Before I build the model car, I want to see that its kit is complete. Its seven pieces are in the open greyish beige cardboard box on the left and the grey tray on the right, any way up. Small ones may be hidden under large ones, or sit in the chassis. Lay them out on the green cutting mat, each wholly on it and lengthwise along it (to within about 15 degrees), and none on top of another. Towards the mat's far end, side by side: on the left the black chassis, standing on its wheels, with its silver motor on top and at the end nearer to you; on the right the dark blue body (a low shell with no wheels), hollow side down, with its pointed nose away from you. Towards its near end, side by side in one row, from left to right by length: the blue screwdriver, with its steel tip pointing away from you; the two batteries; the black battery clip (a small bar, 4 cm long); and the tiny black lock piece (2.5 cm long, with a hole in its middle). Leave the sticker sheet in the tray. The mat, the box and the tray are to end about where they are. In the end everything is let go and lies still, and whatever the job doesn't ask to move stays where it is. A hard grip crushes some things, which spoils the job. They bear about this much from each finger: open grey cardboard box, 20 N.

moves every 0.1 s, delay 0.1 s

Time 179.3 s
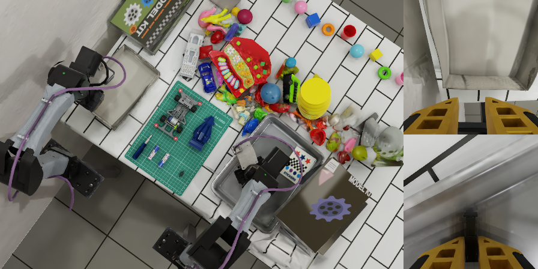C585 R548860260490597523591499542009 L431835312500600499582499442021

R499500499499500501493
R499500499499500501493
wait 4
R501494499
R502487497
R503472494
R505457491
R505442490
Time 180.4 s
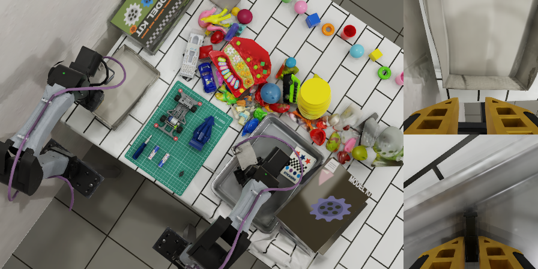C585 R547859259488597520591502542009 L431835312500600499582499442021

R505432488502501498492
R493440488500505498492
R479452488497509500492
R465471489493516501492
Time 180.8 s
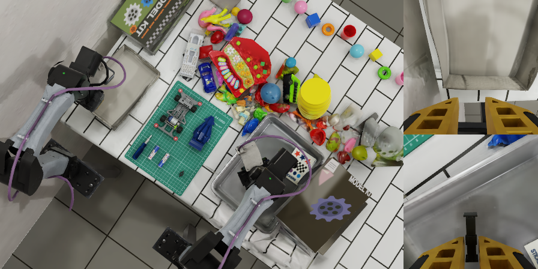C585 R549844258490597522592500540009 L431835312500600499582499442021

R457482494492521501492
R467488495494518500492
R468494492495522499492
R467497491495525498492
